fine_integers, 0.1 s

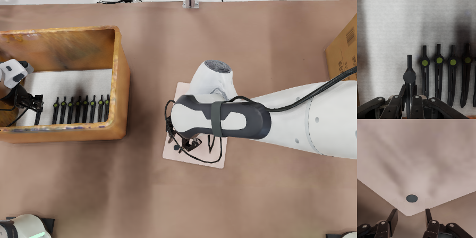R 319 37 42, -38 33 -87, -65 -76 0, 47. L 432 548 75, -1 -2 -100, 5 -100 2, 13. Camera 134 -24 853, 33 7 -94, 4 -100 -6
31895,3740,4198,-26924,10035,7189,4737,43247,54772,7453,31176,740,-110,1257

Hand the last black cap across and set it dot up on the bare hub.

31629,4058,2191,-27121,9681,7253,4756,44070,55062,3392,31362,1031,-94,28
